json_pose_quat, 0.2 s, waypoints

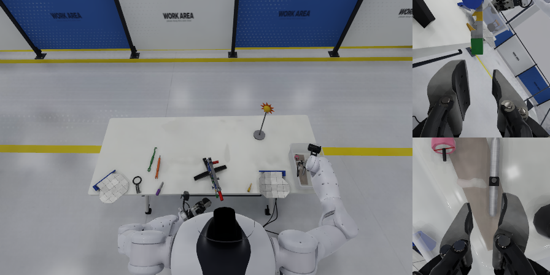R 526 -539 84, 46 -15 -88, -40 -92 -5, 29. L 314 50 38, 52 -85 14, -56 -21 80, 23. Camera -94 26 1335, 55 3 -84, 2 -100 -3
{"right": {"position": [0.526, -0.539, 0.084], "rotation": [0.026, 0.947, -0.202, 0.247], "gripper": 0.029}, "left": {"position": [0.314, 0.050, 0.038], "rotation": [0.628, 0.657, -0.026, 0.418], "gripper": 0.023}}

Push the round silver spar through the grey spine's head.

{"right": {"position": [0.530, -0.549, 0.079], "rotation": [0.037, 0.945, -0.208, 0.248], "gripper": 0.030}, "left": {"position": [0.312, 0.050, 0.037], "rotation": [0.627, 0.657, -0.026, 0.417], "gripper": 0.024}}
